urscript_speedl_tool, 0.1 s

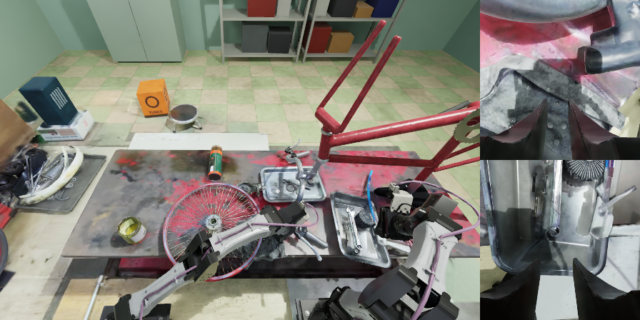R 508 708 282, 3 86 51, 100 1 -8, 32. L 177 854 319, 37 90 23, 52 0 -85, 20. Camera 881, 1 76 65, 100 -1 0

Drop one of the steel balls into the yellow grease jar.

speedl(in_tool([0.000, 0.000, 0.000, 0.00, 0.00, 0.00]), a=5) # right
rq_move(164) # right
speedl(in_tool([-0.007, 0.000, 0.012, -0.02, -0.05, 0.00]), a=5) # left
rq_move(199) # left
